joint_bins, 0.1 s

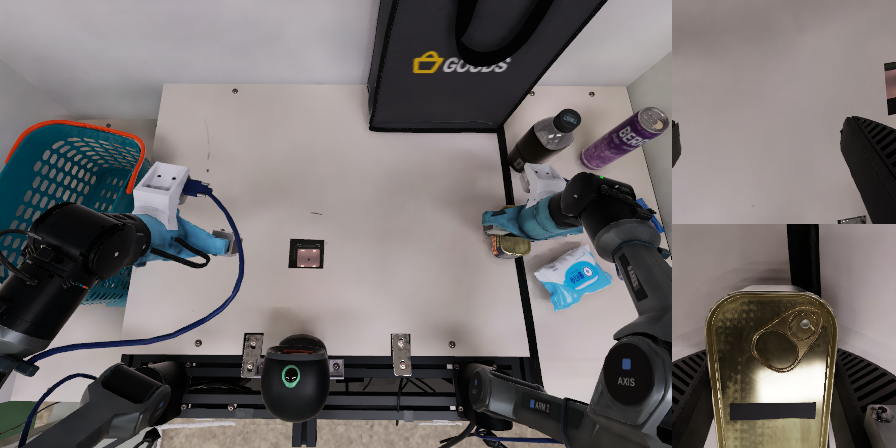R joints -18 94 -54 2 50 -12, 281 -370 177, 8 -1 -100, -10 -100 0, 57. L joints -24 71 -56 4 65 -13, 244 205 281, 27 -4 -96, -17 -98 0, 96. Camera 107 -24 835, 28 0 -96, 1 -100 0

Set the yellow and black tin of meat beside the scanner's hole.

130 121 125 128 135 129 43 128 128 128 128 128 128 255
